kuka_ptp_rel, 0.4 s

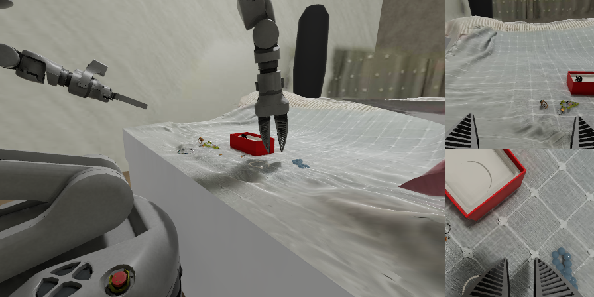R joints 39 -22 -107 -58 71 -64 18, 648 -175 51, 20 0 -98, 71 -69 14, 33. L joints 127 -3 -9 -162 -4 17 -5, 337 273 180, 92 2 -38, 1 -100 -4, 119. Camera 119 -655 221, 54 81 -24, 83 -56 0

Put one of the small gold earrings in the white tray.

R: PTP_REL {A1 -3.72, A2 4.76, A3 9.13, A4 3.34, A5 11.56, A6 -7.96, A7 -15.04}
R: GRIP(21.7)
